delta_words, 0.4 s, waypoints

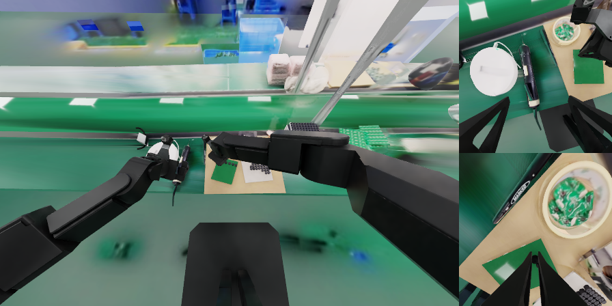R -41 604 313, -8 99 10, 66 -3 75, 10. L -212 506 237, 13 87 47, 96 0 -27, 99. Base. Camera 632, 0 87 50, 100 0 0

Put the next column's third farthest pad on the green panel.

R right 1 down 3 tipaway 0 close 1 L right 0 tipaway 0 open 1 B500500500
